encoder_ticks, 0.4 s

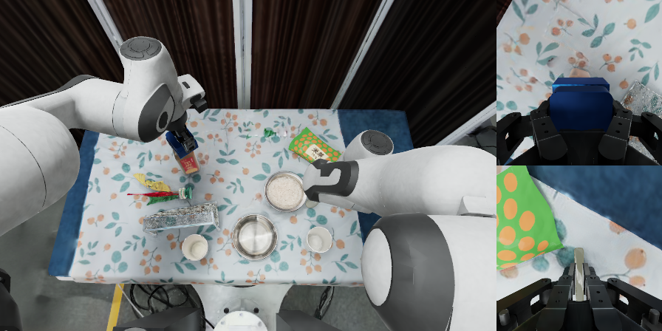R joints 0 22 -7 -140 8 162 0, 475 -316 20, 0 0 -100, -85 -52 0, 8. L joints 2 10 -13 -123 3 133 -7, 551 147 191, 0 0 -100, -77 -64 1, 59. Camera 186 -40 880, 39 0 -92, 2 -100 1
2050,2296,1971,453,2135,3890,2050,8,2069,2167,1904,650,2082,3559,1963,59

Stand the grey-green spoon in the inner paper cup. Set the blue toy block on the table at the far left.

2056,2283,1965,450,2129,3874,2055,0,2070,2156,1903,651,2079,3547,1965,19
